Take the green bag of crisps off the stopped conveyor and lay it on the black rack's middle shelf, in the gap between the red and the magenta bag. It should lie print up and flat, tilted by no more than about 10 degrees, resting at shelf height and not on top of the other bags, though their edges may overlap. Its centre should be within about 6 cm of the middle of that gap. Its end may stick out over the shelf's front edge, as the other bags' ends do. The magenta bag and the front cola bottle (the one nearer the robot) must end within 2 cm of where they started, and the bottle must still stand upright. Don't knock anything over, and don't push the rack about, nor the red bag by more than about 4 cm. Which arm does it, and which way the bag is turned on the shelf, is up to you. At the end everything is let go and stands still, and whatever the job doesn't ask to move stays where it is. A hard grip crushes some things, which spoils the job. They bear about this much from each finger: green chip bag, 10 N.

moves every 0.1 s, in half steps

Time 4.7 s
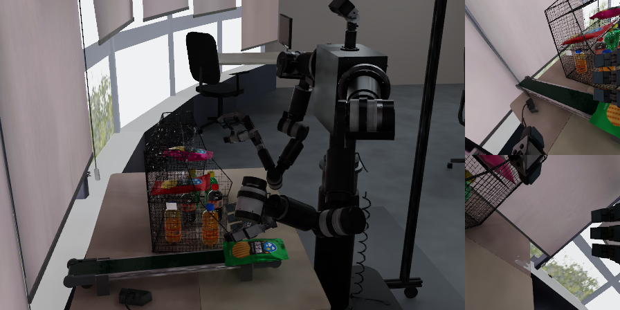C520 R495687826408537488514502401114e582685833 L498688600407537492491501600114e565669573

L499500508494506497500
L495496512488510497500
R500496502 L493496528474522494482e470454459
L494500546463534491482e450432451
L498514562451548491485
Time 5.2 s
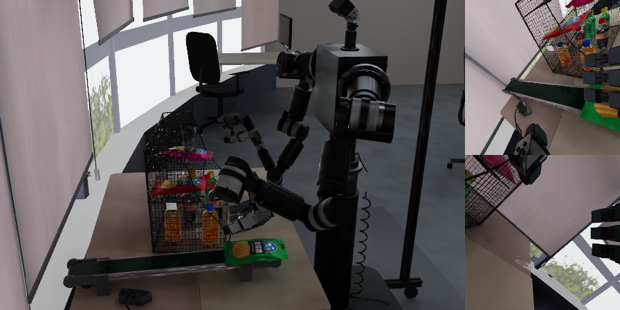C520 R495687826408537488514502401114e582685833 L498690610410544503514522597086e557661570

L507530575443558491481
L507540575442562495487e408458566
L511550573444564499483e424472583
L514556564452556502488
L515558558458552502485
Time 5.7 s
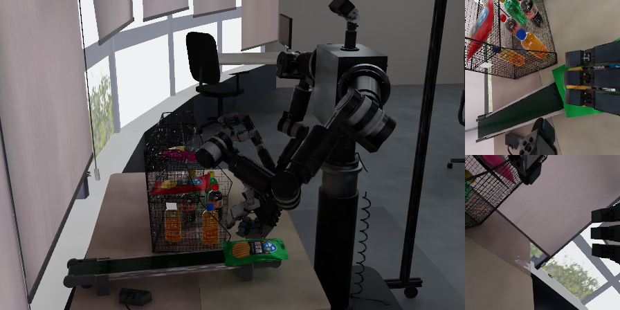C520 R495687826408537488514502401114e582685833 L503703629420554527559560554047e538654587

L510558545470540503500
L509560537476532504500e484492541
L504542524486520505500e484486521
L503524512492512503500
L498510504496506502500
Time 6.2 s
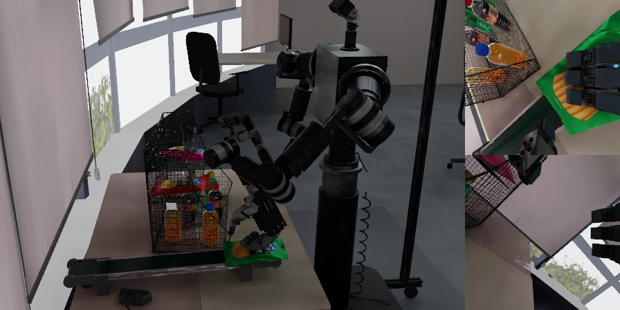C520 R495687826408537488514502401114e582685833 L505715637426558535567568529048e535654597

hold
L496500496
L498500496
L498498496
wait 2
L500508500
L498516500
L500520500
